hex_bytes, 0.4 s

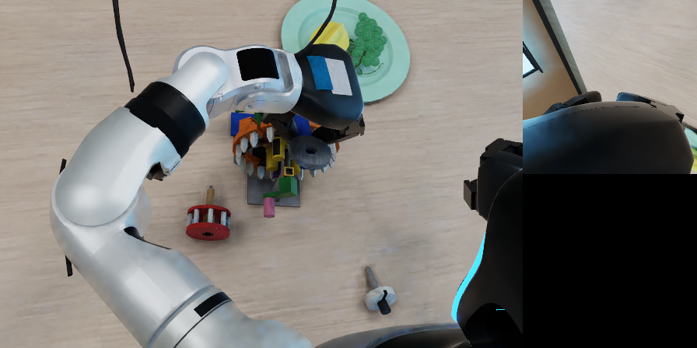R 440 546 281, 59 63 50, -74 68 0, 17, tips -33 73 132, -33 96 124, -59 42 53. L 149 508 295, -2 99 -10, 100 2 0, 17, tips 24 72 117, 24 97 119, 54 44 49. Camera 728, 17 89 42, 98 -19 0

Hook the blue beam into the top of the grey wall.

800800800800800800C0D8008008008008008008008008008538237FF82D8047E7FFF800800800800800800800800800
